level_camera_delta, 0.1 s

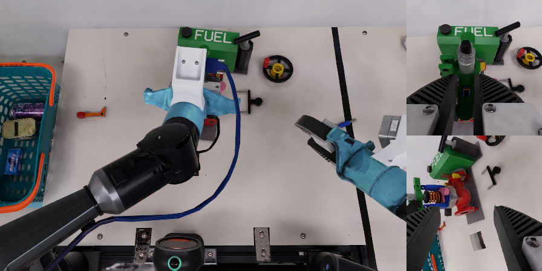R 194 508 154, -44 58 68, 57 77 -29, 58. L -12 510 265, 13 63 77, 99 -3 -14, 18. Camera 709, -1 96 28, 100 1 0

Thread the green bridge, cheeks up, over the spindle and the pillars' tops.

R500500500500500500501 L499498501500500500482
